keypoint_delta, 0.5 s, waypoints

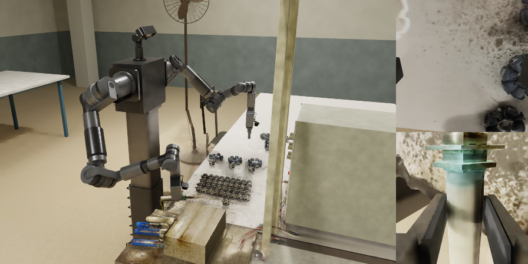R -95 837 1419, 2 93 36, 7 36 -93, 22. L 317 754 2021, 1 100 0, -20 0 -98, 79. Camera 874, 0 34 94, 100 0 0

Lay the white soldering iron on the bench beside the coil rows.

R586530506472496502483492527 L500500500499500495501500504
